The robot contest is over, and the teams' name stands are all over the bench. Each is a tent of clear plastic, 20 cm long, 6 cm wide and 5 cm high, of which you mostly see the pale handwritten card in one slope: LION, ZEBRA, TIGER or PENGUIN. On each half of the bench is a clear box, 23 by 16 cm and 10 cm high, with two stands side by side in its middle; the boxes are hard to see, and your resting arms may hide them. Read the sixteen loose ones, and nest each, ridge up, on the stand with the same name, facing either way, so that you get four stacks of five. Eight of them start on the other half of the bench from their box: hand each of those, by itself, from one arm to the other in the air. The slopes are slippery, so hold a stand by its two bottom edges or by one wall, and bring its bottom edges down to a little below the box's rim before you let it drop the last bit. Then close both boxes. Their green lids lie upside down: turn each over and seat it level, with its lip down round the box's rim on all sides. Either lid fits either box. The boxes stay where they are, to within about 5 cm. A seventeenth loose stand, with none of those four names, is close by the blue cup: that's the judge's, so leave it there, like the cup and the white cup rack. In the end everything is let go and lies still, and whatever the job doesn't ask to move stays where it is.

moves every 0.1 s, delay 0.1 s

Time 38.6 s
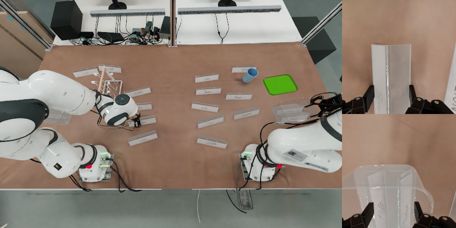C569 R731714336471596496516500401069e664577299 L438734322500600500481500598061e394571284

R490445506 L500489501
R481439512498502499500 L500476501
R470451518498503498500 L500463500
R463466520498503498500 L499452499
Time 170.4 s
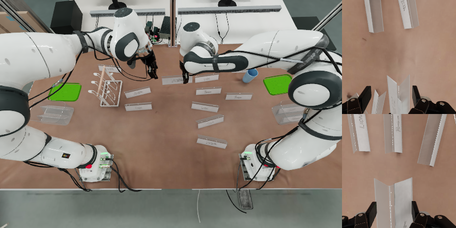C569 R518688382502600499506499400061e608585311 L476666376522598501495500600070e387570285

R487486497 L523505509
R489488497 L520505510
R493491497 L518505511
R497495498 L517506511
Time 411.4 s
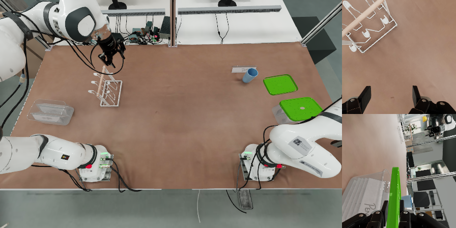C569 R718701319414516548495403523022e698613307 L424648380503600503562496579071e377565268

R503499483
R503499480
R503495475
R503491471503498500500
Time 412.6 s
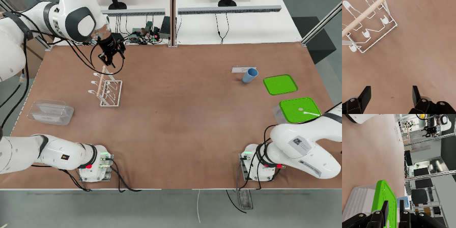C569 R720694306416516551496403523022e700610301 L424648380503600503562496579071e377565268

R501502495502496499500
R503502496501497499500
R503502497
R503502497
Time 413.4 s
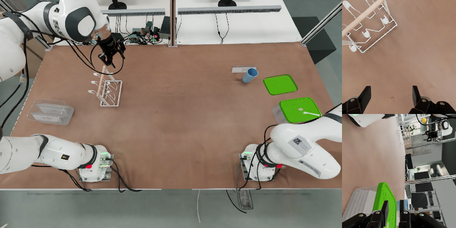C569 R721694305414516549494403522022e701611301 L424648380503600503562496579071e377565268

R499502500
R499502500
R500502500
R500502500
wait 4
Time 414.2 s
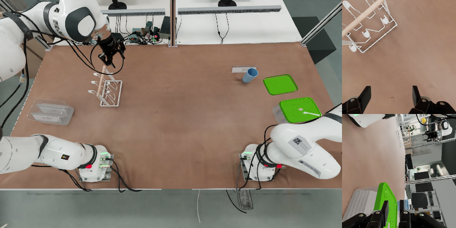C569 R721695305414516548495403522022e701611301 L424648380503600503562496579071e377565268

hold
hold
R499490511502495495513
R498480521504489490513
R498472531505484485513
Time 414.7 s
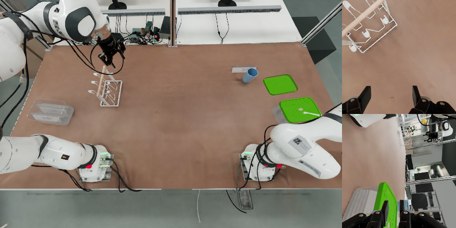C569 R721694306413516547493402520027e700611302 L424648380503600503562496579071e377565268

R496466538505480482500
R496466540506480480500
R497469539507480480500
R497474536508481481500
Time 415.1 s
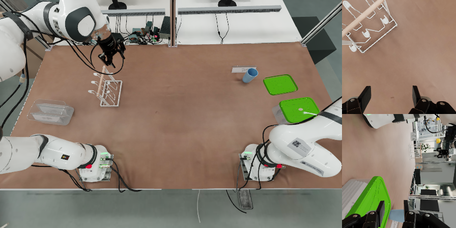C569 R720687317409528530475404511035e693605307 L424648380503600503562496579071e377565268

R498479534509481481500
R499484533510481482500
R499487534510481483500
R499490535510481483500
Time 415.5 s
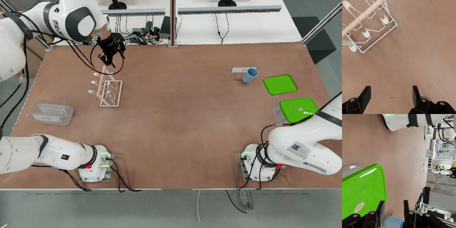C569 R720682328410542513457410495035e684598311 L424648380503600503562496579071e377565268

R499491535510480483500
R499493536511480484500
R499494536511480484500
R499496535512480485500
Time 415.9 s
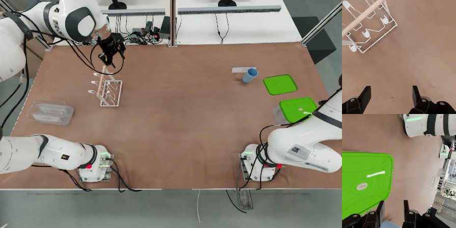C569 R719681339417555498447419475035e677595314 L424648380503600503562496579071e377565268

R499497534512480485500
R499499532512480485500
R499500531512480486500
R499501530513480486500
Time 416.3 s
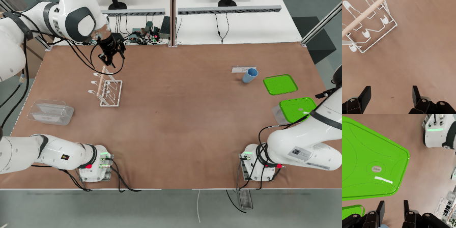C569 R719682349427568487444431454035e671593317 L424648380503600503562496579071e377565268

R499503529513480486500
R499504527513480487500
R497505526513480487500
R496508524513480488500
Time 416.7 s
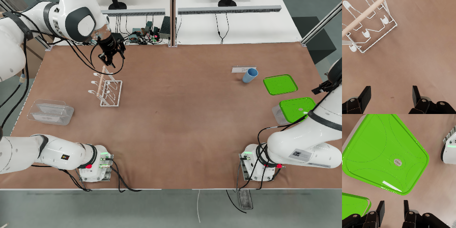C569 R720685358442579479449445434035e665591318 L424648380503600503562496579071e377565268

R494509522514480488500
R492511520514480489500
R491512519514480489500
R490513517514480490500
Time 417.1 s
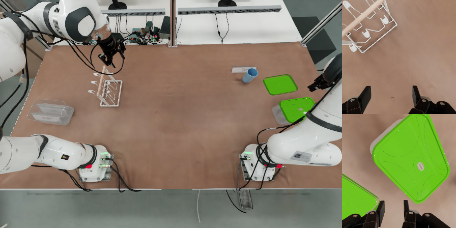C569 R722690367458588477460459418035e659589319 L424648380503600503562496579071e377565268

R490514516514480490500
R490515515515480490500
R490516514515480490500
R489517513515480490500
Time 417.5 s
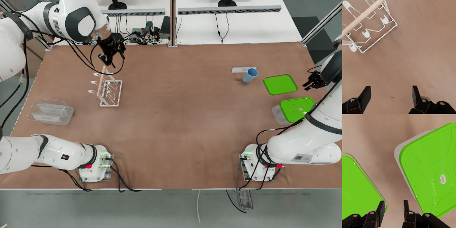C569 R722697373474594480478474406035e654587318 L424648380503600503562496579071e377565268

R488517512514480490500
R488516510513481491500
R487513508512483493500
R488510506511486495500e497482478
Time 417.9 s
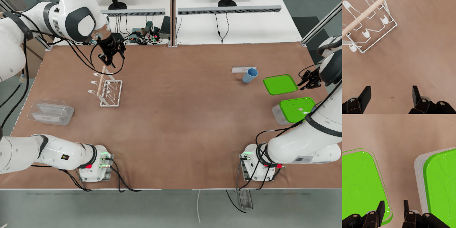C569 R722705378489598487498486401035e650584317 L424648380503600503562496579071e377565268

R489503503509491497500
R490500502508494498500
R492498502508495498500
R493498502508495498500
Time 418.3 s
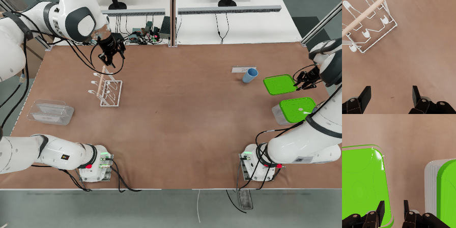C569 R721709380496600491510492401035e649583316 L424648380503600503562496579071e377565268

R493499502508494498500
R492500502507494498500
R492500502507495498500
R491497500506497499500
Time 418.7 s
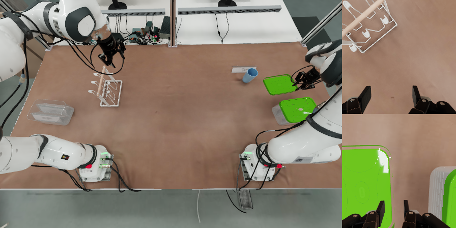C569 R722711382500600495518495402035e648583315 L424648380503600503562496579071e377565268

R492494499506499500500
R492492498505501501500
R492491498505502501500
R492490498504502502500
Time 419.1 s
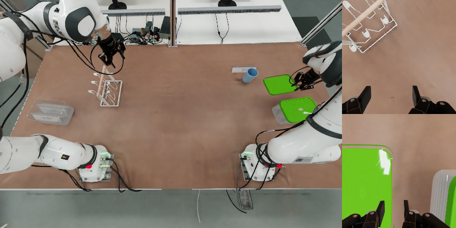C569 R722713382501600496521496402035e648583315 L424648380503600503562496579071e377565268

R492491498504502502500
R493491498504502501500
R495492499503502501500
R496494500
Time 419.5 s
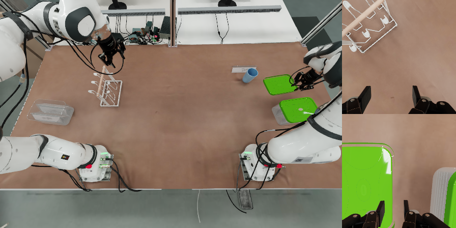C569 R720711382500600499520499402035e648581313 L424648380503600503562496579071e377565268

R498497501
hold
R502503501
R502503501
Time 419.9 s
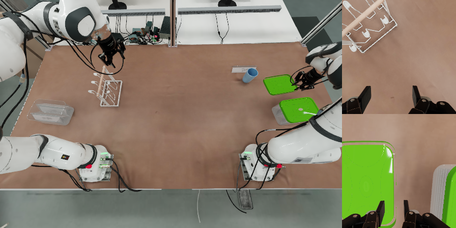C569 R719710382499600501520501402035e649579310 L424648380503600503562496579071e377565268

R503503500
R503503500
R503503501
R503503501
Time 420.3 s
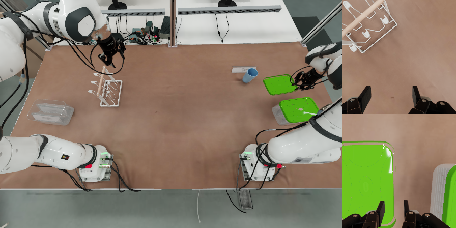C569 R719710381500600501519501402035e649579310 L424648380503600503562496579071e377565268

R503503501
R503503501
R503502501
R503501502
R503500503
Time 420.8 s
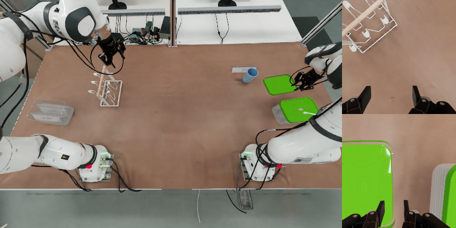C569 R719710381500600500519500402035e649580311 L424648380503600503562496579071e377565268

R503499503
R502499502
hold
hold
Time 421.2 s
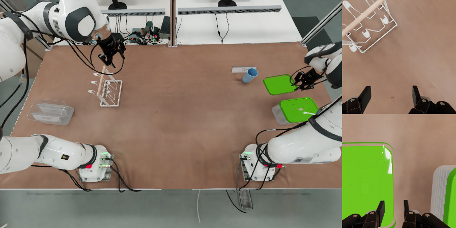C569 R719710382500600500519500402035e649580312 L424648380503600503562496579071e377565268

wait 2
R501512502
R502525505
R503536507
R502540510
R502535510
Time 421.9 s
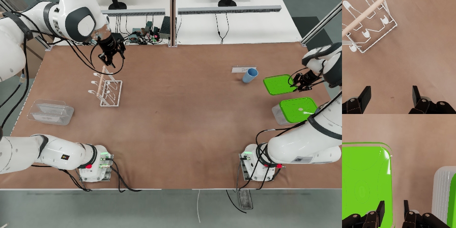C569 R720716382501600498518498402035e649583315 L424648380503600503562496579071e377565268

R501529509
R500522508503499501500
R499517507504498501500
R498514506504498502500
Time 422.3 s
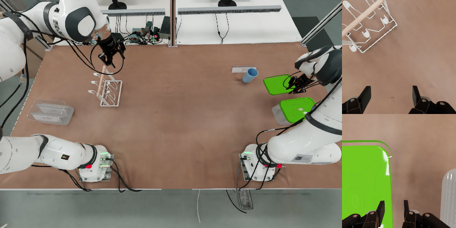C569 R721725383502600497517497401035e650588320 L424648380503600503562496579071e377565268

R498512505503498502500
R498508505503498502500
R499508505503498501500
R498508506504498501500
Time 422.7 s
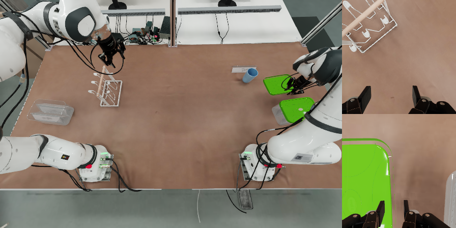C569 R721729383501600497517497401035e651590322 L424648380503600503562496579071e377565268

R498510505504498502500
R497509505503498502500
R498507504503498502500
R498504505503498501500
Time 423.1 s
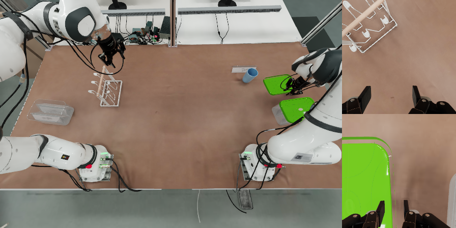C569 R721731383501600497517497401035e652591323 L424648380503600503562496579071e377565268

R498502505503498501500
R498501505503498501500
R498501505503498501500
R497501505503498501500
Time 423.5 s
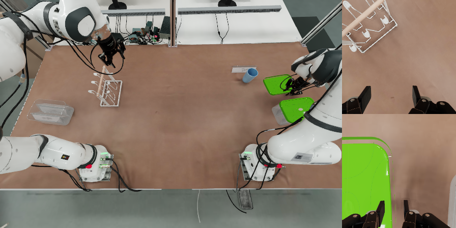C569 R721731383501600498517497401035e652591323 L424648380503600503562496579071e377565268

R498501504503498501500
R498501502
hold
hold
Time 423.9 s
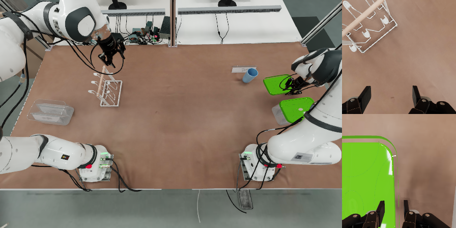C569 R721732384500600500518500402035e652591323 L424648380503600503562496579071e377565268

hold
hold
hold
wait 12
R499499499500500500464 L505502502498496498500
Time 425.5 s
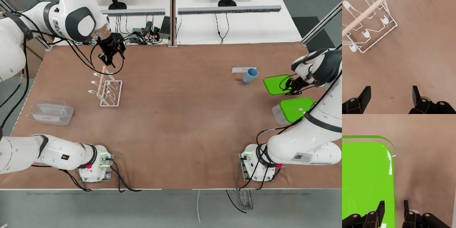C569 R721732384500600500518500402035e652591323 L424648380503600503562496579071e377565268

R499499499500500500464 L509503504495492496500
R499499499500500500465 L517506508490486493500
R499500498499500501479 L525508511486482490500
R499485498499500501493 L531510516484481488500
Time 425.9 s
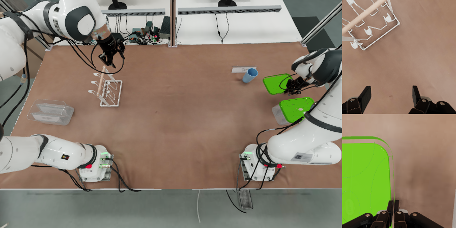C569 R721732384500600501518501402004e652591323 L425648380505600500556497583071e377566270

R499470499 L533511519484481488500
R499466499 L528509517486485490500
R497455498 L527507515487486490500
R494448497 L526505513487486490500
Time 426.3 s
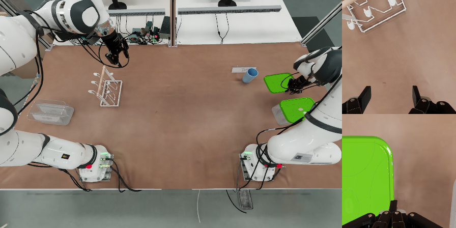C569 R721727385500600502518502402000e652589321 L431652384514598489541504591071e379567279

R492446495 L525504512487485491500
R486445494 L525504512486485491500
R481446492 L526505513486485491500
R479448491 L526505513486486491500
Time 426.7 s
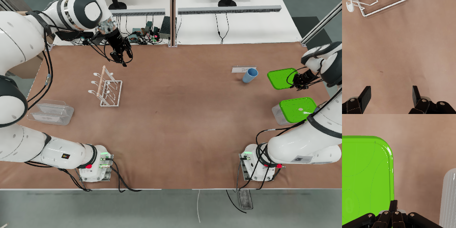C569 R719714385499600502520502402001e649583314 L436653386522596482530511595071e381570287

R475450490 L526506514486486491500
R472451490498502499499 L527506514485486491500
R471453490 L526505514485486491500
R467457489 L526505515485486491500
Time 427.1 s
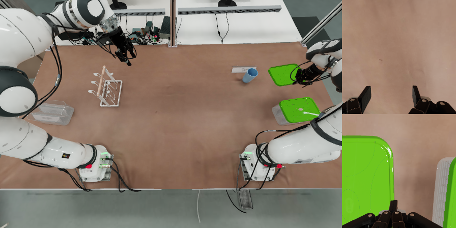C569 R712701385499600502521502402001e646576305 L442655388531591474518521596071e382573294

R464459489 L526505515485486491500
R464462488 L526505514485487492500
R461466488500502499499 L526505514484487492500
R459470488 L526505514484487492500
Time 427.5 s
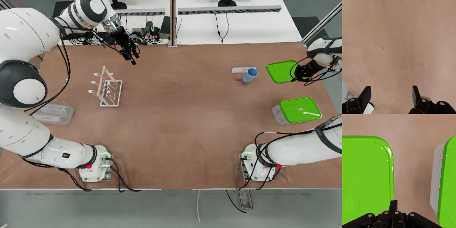C569 R701692384499600501521502402001e645570293 L447657390540586467508532594071e383576301

R459473487 L526505515484487492500
R457477487 L526505515484487492500
R456480488 L526505515483488492500
R456482489499503499499 L525504515484488493500
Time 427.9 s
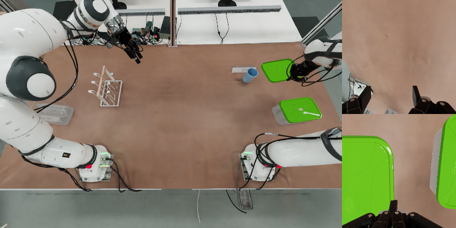C569 R688687381499600502522502402001e645567282 L452658393549578461500545590071e383581308

R456484490499503499499 L525505515483488493500
R457484490499503498499 L526505515483488493500
R459484490500503498499 L526504514483489492500
R459484490500503497499 L526504515483489492500
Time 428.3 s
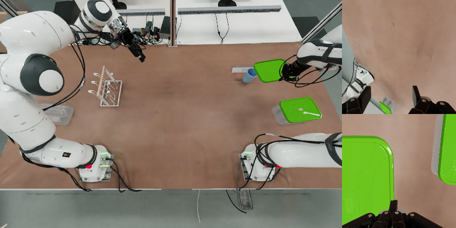C569 R673685379498600502522503402001e645566275 L457660396557570456493557582071e384586314

R459484490500503497499 L527504515482489492500
R460484490500503497499 L526504515482490493500
R460485490500503497499 L527504515482490493500
R460485491500503497499 L527504515482490492500
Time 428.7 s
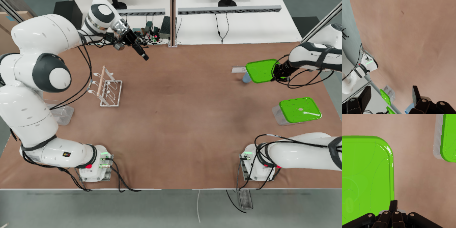C569 R658683377497600502522503402001e645565269 L463661398565560453488569572071e384592320

R462485491500503497499 L527504515482490492500
R462485491500503497499 L526505514482491492500
R462484492500503497499 L526505514481491492500
R462484492500503497499 L525504514481491492500
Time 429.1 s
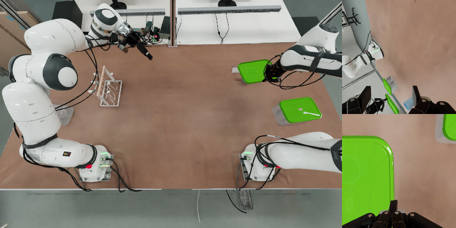C569 R644682375497600503522503403001e645565265 L468663401572549450487580559071e384598325

R461484492500503497499 L525504515481492492500
R460485493500503497499 L525504514481492492500
R460485493500504497499 L525504514481492492500
R459485493500504498499 L526504513481492492500
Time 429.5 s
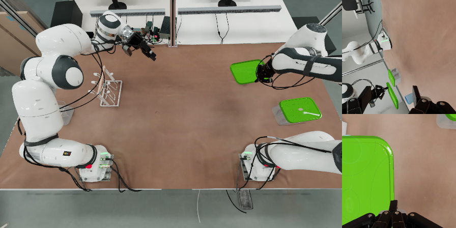C569 R630680373498600503523503403001e644565262 L474665404578537449487589545071e385605330

R458485493500504498499 L526503512480493492500
R458485493500504499499 L525503512481493492500
R457485493500504500499 L524503511481493492500
R456485494500504500499 L524503510480494492500
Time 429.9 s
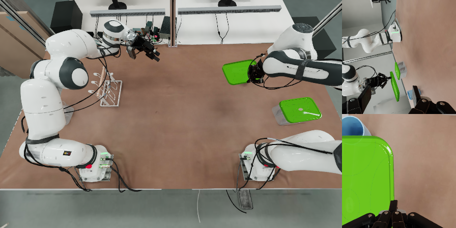C569 R616679371499600503524503403001e643565262 L480666406583524450490595529071e385612334

R456485495500504500499 L524503509480494492500
R455484495500504499499 L526503508481494492500
R454483497500505499499 L528504507482495492500
R454482499500505499499 L529504507483495493500
